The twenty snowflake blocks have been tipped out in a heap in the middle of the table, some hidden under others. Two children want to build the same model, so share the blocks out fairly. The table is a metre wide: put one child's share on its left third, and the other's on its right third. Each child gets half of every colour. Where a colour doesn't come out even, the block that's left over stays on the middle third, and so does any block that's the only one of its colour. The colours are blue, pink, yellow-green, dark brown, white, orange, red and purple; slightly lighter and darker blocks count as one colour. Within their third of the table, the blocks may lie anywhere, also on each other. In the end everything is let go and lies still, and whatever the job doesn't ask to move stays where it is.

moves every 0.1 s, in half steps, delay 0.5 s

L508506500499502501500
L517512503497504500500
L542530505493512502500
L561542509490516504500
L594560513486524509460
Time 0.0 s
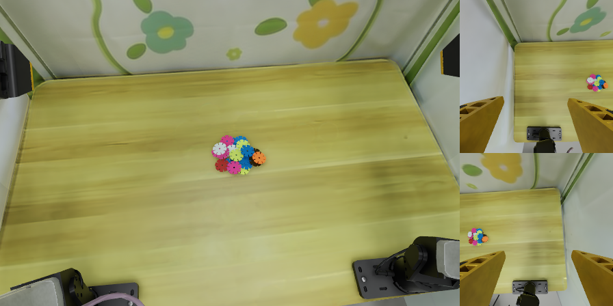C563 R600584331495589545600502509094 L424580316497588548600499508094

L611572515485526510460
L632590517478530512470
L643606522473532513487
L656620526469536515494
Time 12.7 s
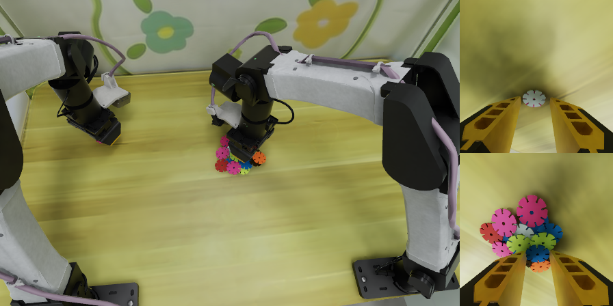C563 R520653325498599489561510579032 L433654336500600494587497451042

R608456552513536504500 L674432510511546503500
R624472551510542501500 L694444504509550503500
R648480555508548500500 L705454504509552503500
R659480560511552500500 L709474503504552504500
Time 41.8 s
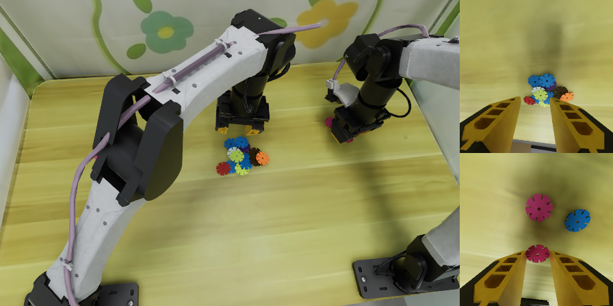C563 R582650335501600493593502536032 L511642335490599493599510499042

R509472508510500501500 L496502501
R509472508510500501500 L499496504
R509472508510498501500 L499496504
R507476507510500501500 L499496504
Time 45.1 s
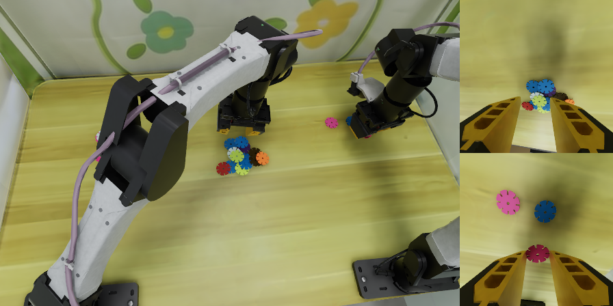C563 R587647336498600499594502533032 L512645336489599496599512503042

R500530494493500499500 L507544490492484500500
R500532494492500500500 L504548490490490502500
R500530494492498500500 L503546491490494502500
R500530492490498499500 L503550491490496502500
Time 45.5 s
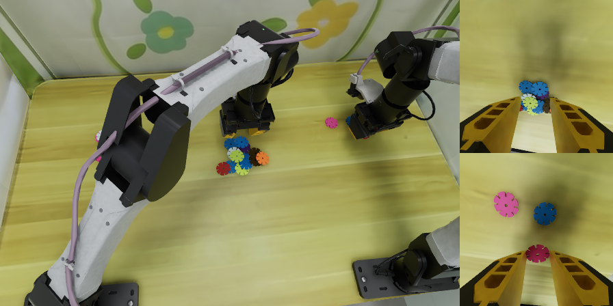C563 R587649337498600501594501533032 L514646336493600496597508524042

R500528492490498499500 L498550490490498504500
R500526492492498500500 L498546490489498506500
R500524492493498499500 L498542490490498504500
R500522492490498499500 L498538490490498504500
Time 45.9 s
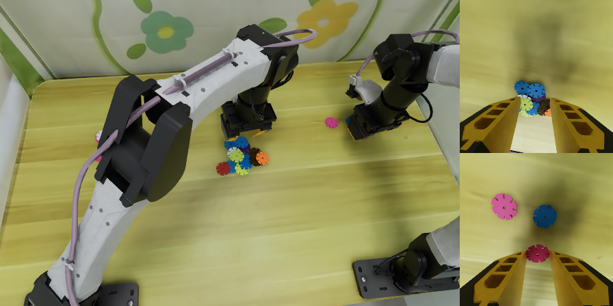C563 R587650337498600502594501533032 L516648336495600496595506529042

R501520493493498499500 L500534492492498503500
R500516494493498499500 L500534492492498503500
R500508497 L498528493492500503500
R500504500 L500518494
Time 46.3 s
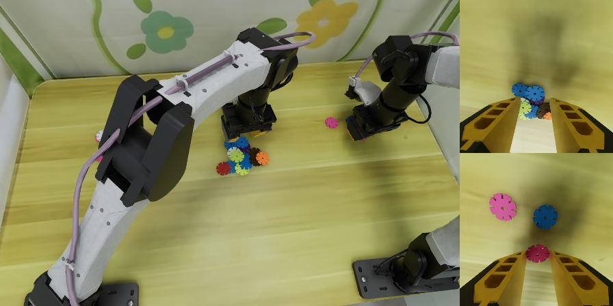C563 R587651337498600502594501533032 L515650336494600495595507530042

L503504500
hold
hold
hold
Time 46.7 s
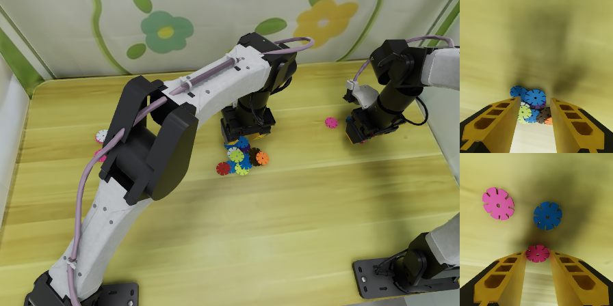C563 R587653336498600499594502533032 L515654335493599493595509530042

R500498503
R499498504
R500498503
R500498503
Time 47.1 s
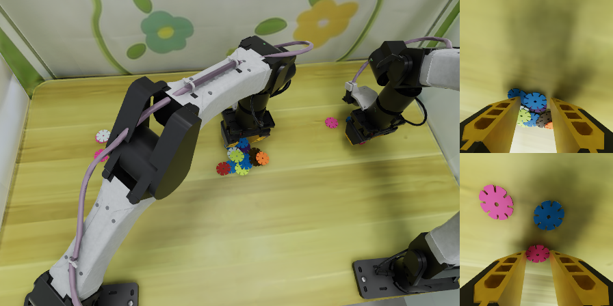C563 R587654336498600498594502533032 L515655335493599492595509530042

R501498504
R500498503
R500498503
R500498503
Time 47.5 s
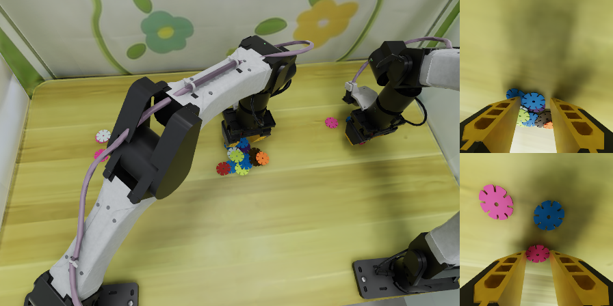C563 R588654336498600498594502533032 L516655335493599492595509530042

R500498503
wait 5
R500498500500502500515 L499500499500500500484
R500498500500502500515 L499500499500500500484
R500490500500502500509 L500488500501500499492
R500482500 L503476503503500497494
R497466500501500501500 L501460504503498497494
R496452501 L503444508504498496494
R472436500504490501500 L483442514508496494504
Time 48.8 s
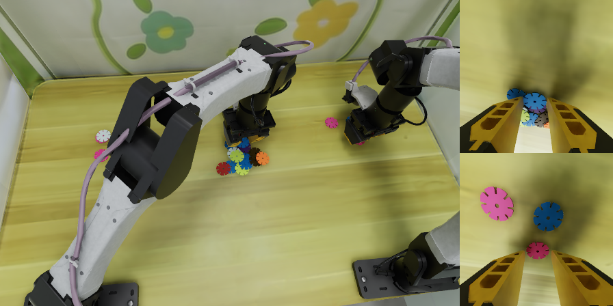C563 R587654336498600498594502533046 L516655335493599492595509530031

R449424501507480501500 L462448516508492494500
R404426496509464503500 L428454505508490494500
R373434488506450503500 L407446504511490491500
R340452478503438503500 L380450492511490491500
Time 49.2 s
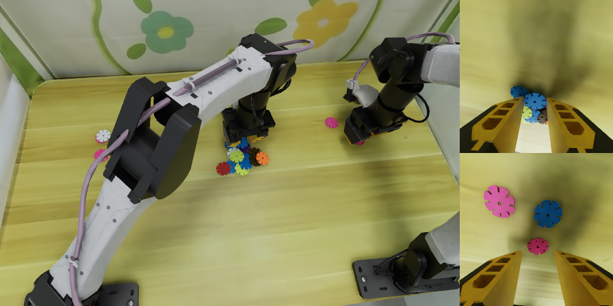C563 R588651335498600495594503533046 L515651335492599490595510530031

R323466476501430504500 L367460482513490493500
R313486469497424503500 L347472477511488494500
R311500462493422502500 L336478477511488494500
R324504463490428502500 L333478480513488493500
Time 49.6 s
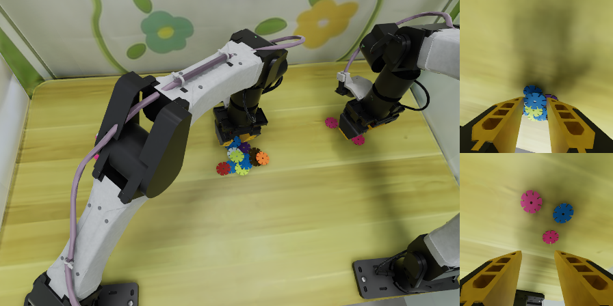C563 R575641334500600494587503548046 L506651334492599489593511534031

R337504467492432503500 L337478481514490494500
R370510473493444504500 L360478484514494494500
R395518476494454503500 L378480488513496496500
R438524481494468503500 L411482491511500497500
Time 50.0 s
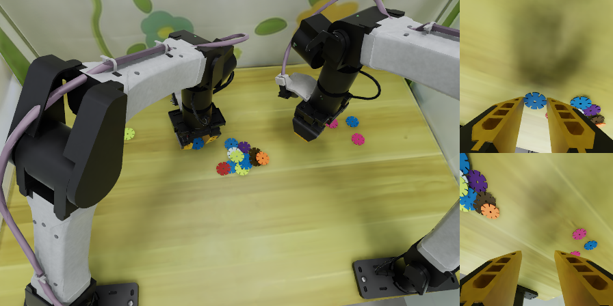C563 R545636330502600494560504580046 L482649330496599491590508543031

R463528486496480501500 L435482492511502497500
R483526489496488501500 L465480496511504497500
R487524493496492501500 L482480499510504498500
R490520490496494501500 L493480502511502500500
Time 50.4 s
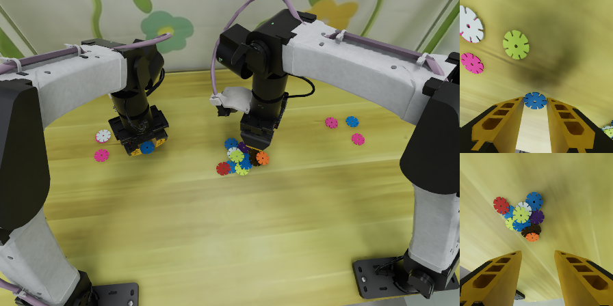C563 R522637327503600492532506595046 L456649327499600493586505551031

R491520489496496501500 L494482503511502500500
R493516487 L494482503510500498500
R496516485496496499500 L496480501510500498500
R497516483496496499500 L496482501508500500500
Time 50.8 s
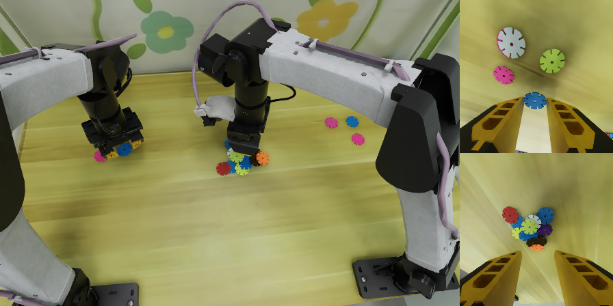C563 R519641327504600491525507596046 L449649326499600493586504551031

R497514483496496499500 L496490501
R498516484496496499500
R501514484494496497500
R503512489
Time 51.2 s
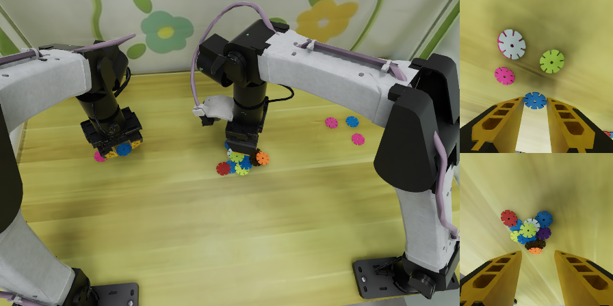C563 R518641327503600492525507597046 L448648326500600495586503551031

R501508493
R503506494
hold
hold
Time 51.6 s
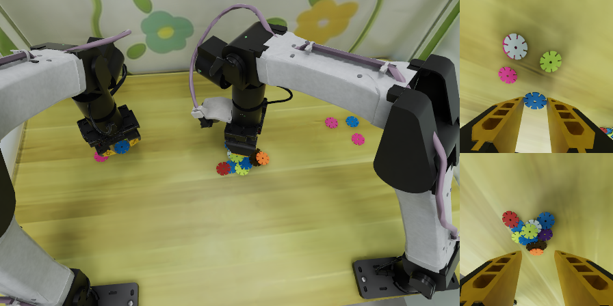C563 R518642326503600492524507597046 L448647326500600498586501551031

hold
hold
R497504500501500501500 L500502500
R496508499504502501500 L500504500
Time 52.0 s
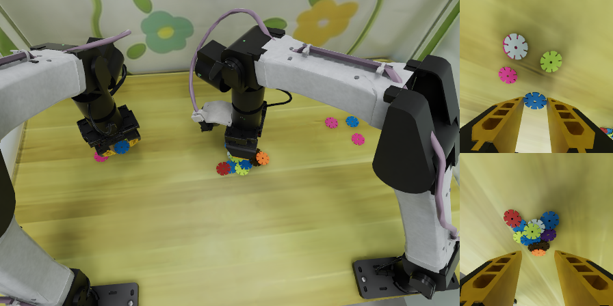C563 R518643325504599490523509597046 L448647326500600498586501551031

R490516493507502501500 L501508499
R487518487511502503500 L500512497
R489518489511502503500 L500518497
R493512493513504501500 L500522497
R496504504513506504500 L500526497
R499500510511506503500 L500528497
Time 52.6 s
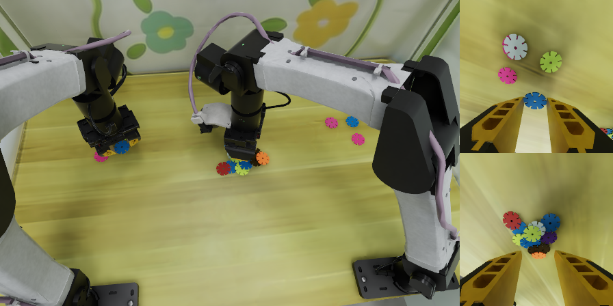C563 R517646325503600491522508597046 L448647326500600498586501551031

R503496511510506501500 L500530494
R503500511507506501500 L500530494494500500500
R503500511506504500500 L500528492492500500500
R503502508506504500500 L500526492492500500500
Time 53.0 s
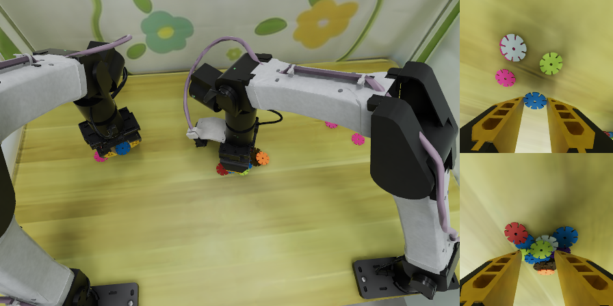C563 R514653322502600493521506598046 L448649327500600500586500551031

R503502508 L500524492492500500500
R503502508 L498522493492500500500
R504502507 L500522494492500500500
R504502507 L500522494493500502500
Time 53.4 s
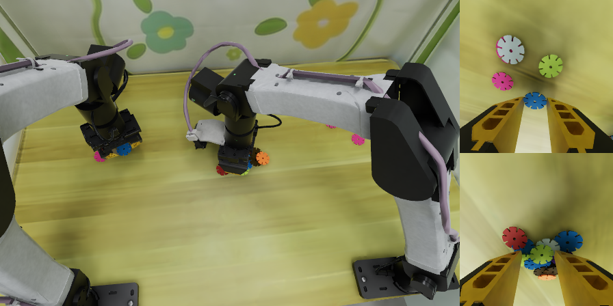C563 R514654322501600495521505598046 L448651327500600502586499551031

R504502507 L501514496
R506502508 L501506499
R506502508
R506502508
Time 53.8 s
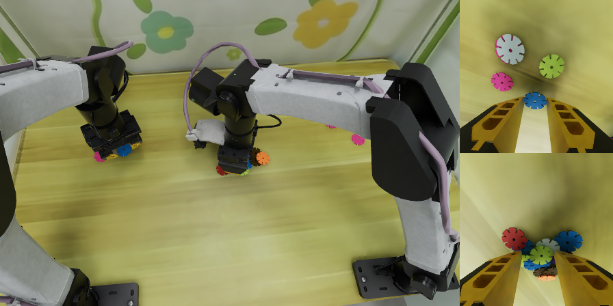C563 R514654322500600495522505598046 L448652327500600500586500551031

R506502508
R506502508
R504502507
R506502508504504499480 L501500499500500500514
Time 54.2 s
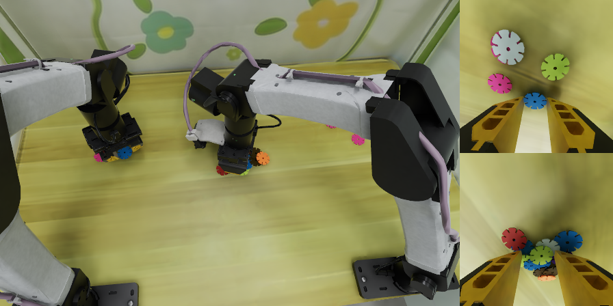C563 R514654322500600495522505598046 L448654326500600498586501551031

R506502508504504499480 L501500499500500500514
R503486506503504500490 L500492500500500500509
R502472507503504503495 L500482500
R500456508503504503495 L501464501
R500442511504504504495 L501446504
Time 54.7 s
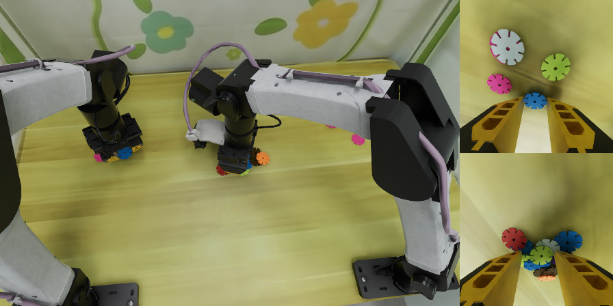C563 R514654323500600497522503598036 L448654326500600498586501551036

R522434521504512504505 L517426517507504498500
R534428536509518508500 L534412531514510497500
R559428540510526510500 L575410537517522494500
R585436541510534510500 L609416540517534494500
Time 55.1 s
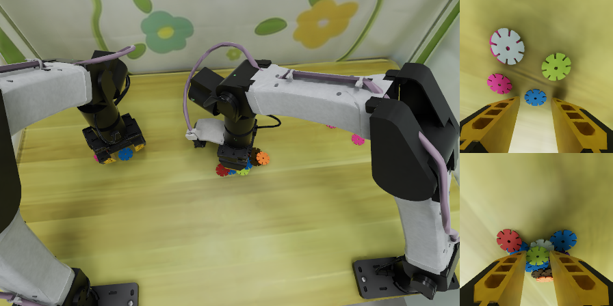C563 R514654323501600496522503598032 L448654324500600496586503551045

R615456537509540506500 L650432540517546491500
R632472536509544506500 L672450539514552491500
R649476539507548504500 L680474533508554491500
R659474543507552504500 L677484527504556493500
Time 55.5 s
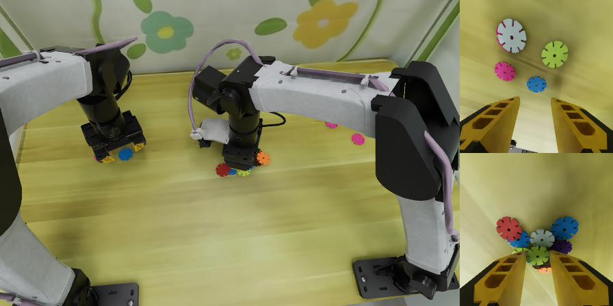C563 R520650323503600494527505596032 L452646325499600493589504546045

R653472546510550504500 L653490526506550494500
R646472545510548504500 L632492525507544493500
R621474539510538504500 L587500517506532494500
R601474534511530503500 L555504512504522496500
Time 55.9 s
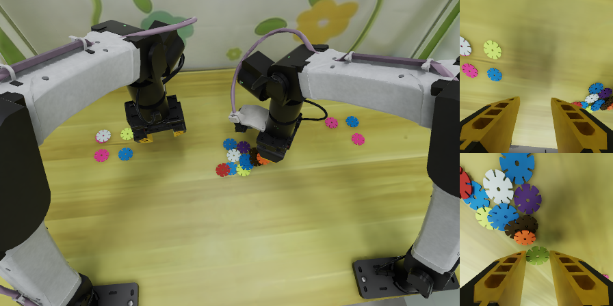C563 R541650326502600493548505588032 L479639331502600501598498519045

R567474526510518501500 L528506508503512497500
R544472521510512501500 L517506511503506497500
R523472517510504501500 L514502514504504496500
R514472514510502501500 L513500510504504496500
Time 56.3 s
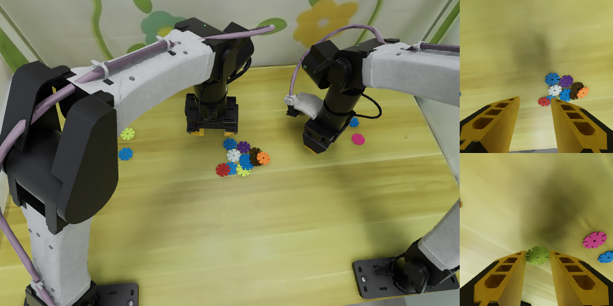C563 R566650331500600493571505570032 L502641333504600501600496494045

R510472513510500501500 L510498507
R509472514510500501500 L509496503
R509472514510502501500 L506496500
R509472514510502501500 L506496500
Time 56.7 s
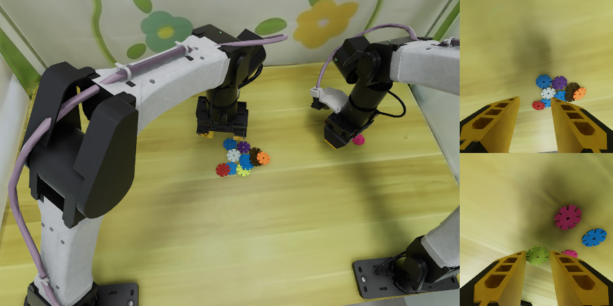C563 R574650333500600493577505563032 L504644333504600500600496491045

R506476511510502501500 L506496500
R504484507506500500500 L506496500
R501494504 L504496501
L504496501
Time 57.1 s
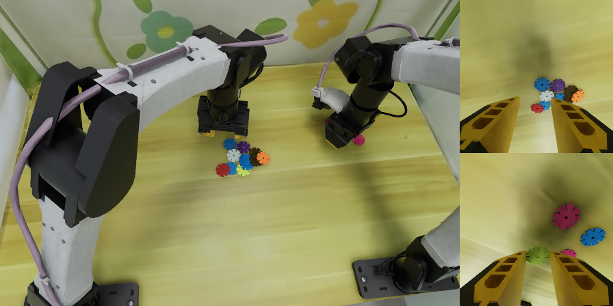C563 R574650333499600493577505564032 L505644334505600502599495491045

L503496503
L503496503
L503496503
L503496503
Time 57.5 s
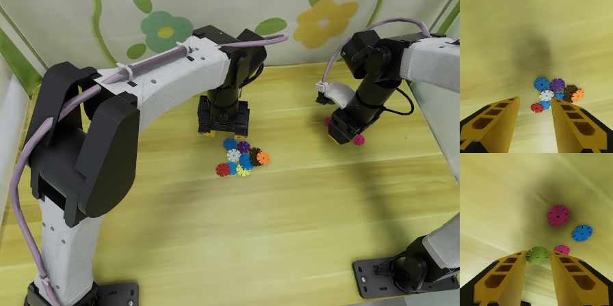C563 R575647335498600497577503563032 L505644334505600501599495490045

L503496503
L501496504
L500498503
L500498503
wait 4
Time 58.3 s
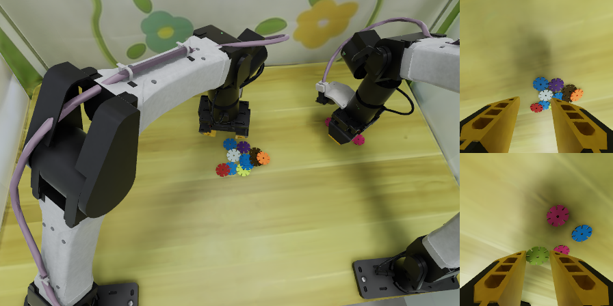C563 R575647335498600497577503564032 L506644334506600502599495489045

hold
hold
hold
hold
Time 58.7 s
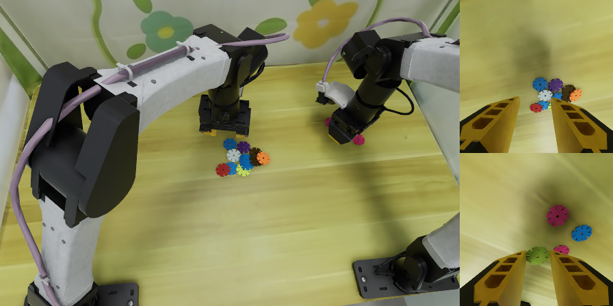C563 R575647335498600497577503564032 L506643334506600502599494489045

L499502499499494501500
R500504500 L499502499499490501500
R500510500 L499502496497472503500
R501514499 L499502496496456504500
R501522499 L503506497496436504500
R501528496 L506510494494422506500
R503534491 L504518493494410509500
R505538486 L503522494494404509500
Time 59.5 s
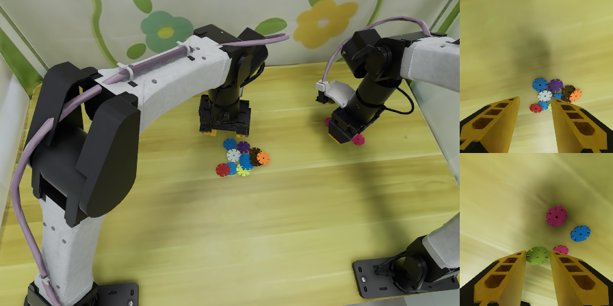C563 R574647335498600498577503564032 L506644335506600502600494492045

R505540480493500499500 L501524496496406510500
R507540476491500497500 L500526497497412509500
R507534476491500497500 L499524499500428508500
R505530477491500497500 L497522500500440508500
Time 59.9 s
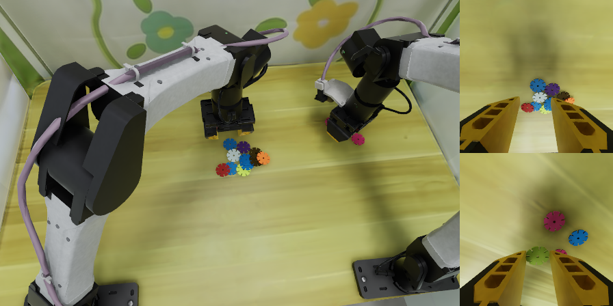C563 R574648337498600501577502564032 L507645334505600500597495524045

R505524477493500499500 L496524501502460507500
R507522479493500499500 L496528504502474507500
R505522477493500499500 L496528504503484506500
R505520480493500499500 L493530502502490507500
